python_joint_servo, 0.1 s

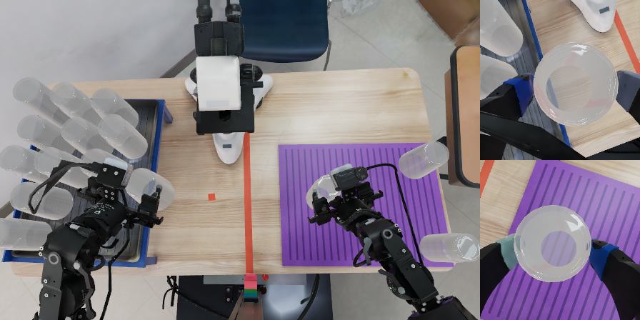R joints -9 50 -16 111 45 -8 -32, 283 -189 144, 60 22 -77, 34 -94 0, 60. L joints 12 -44 -20 130 -54 -1 70, 275 211 265, 65 -22 -72, -32 -95 0, 66. Camera 141 -13 868, 29 4 -96, 0 -100 -5
right.servo_j([-0.164, 0.880, -0.280, 1.934, 0.787, -0.134, -0.557])
right.gripper.move(0.060)
left.servo_j([0.209, -0.765, -0.345, 2.270, -0.935, -0.024, 1.217])
left.gripper.move(0.066)

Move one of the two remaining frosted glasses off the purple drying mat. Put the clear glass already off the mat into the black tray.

right.servo_j([0.029, 0.718, -0.490, 1.970, 0.643, -0.157, -0.684])
right.gripper.move(0.045)
left.servo_j([0.351, -0.717, -0.592, 2.269, -0.948, -0.015, 1.232])
left.gripper.move(0.051)
